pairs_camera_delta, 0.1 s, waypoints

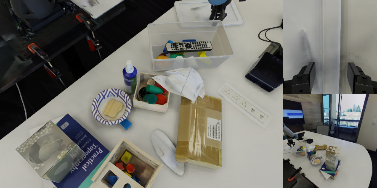R 362 -373 908, -1 45 89, 8 89 -45, 40. Camera 670, 1 -45 -89

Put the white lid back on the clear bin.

position x=+0 y=+3 z=+7 rotation rx=-0.1 ry=+0.4 rz=+0.4
